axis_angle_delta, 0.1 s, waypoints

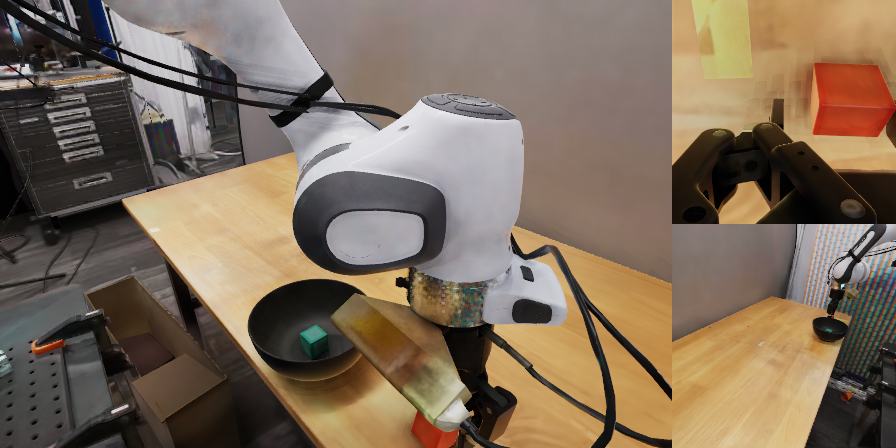R 521 -304 26, 0 0 -100, 0 100 0, 62. Camera 274 -529 443, 44 77 -46, 85 -52 -6

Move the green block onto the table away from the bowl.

position: -0.7 2.0 6.9; rotation: 0.53 0.83 -0.18 0.5; gripper: 6.2
